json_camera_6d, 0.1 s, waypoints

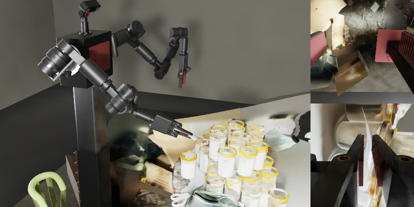R 191 177 1986, 92 39 6, 39 -86 -34, 10. L 179 -117 2383, -3 94 33, -30 31 -90, 86. Camera 959, 0 -94 -34
{"right": {"position": [0.191, 0.177, 1.986], "rotation": [0.080, -0.340, 0.937, 0.386, -0.856, -0.344], "gripper": 0.010}, "left": {"position": [0.179, -0.117, 2.383], "rotation": [0.952, 0.125, -0.279, -0.305, 0.307, -0.901], "gripper": 0.086}}

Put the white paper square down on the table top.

{"right": {"position": [0.193, 0.191, 1.990], "rotation": [0.097, -0.348, 0.932, 0.358, -0.862, -0.359], "gripper": 0.010}, "left": {"position": [0.179, -0.117, 2.383], "rotation": [0.952, 0.124, -0.279, -0.304, 0.307, -0.902], "gripper": 0.086}}
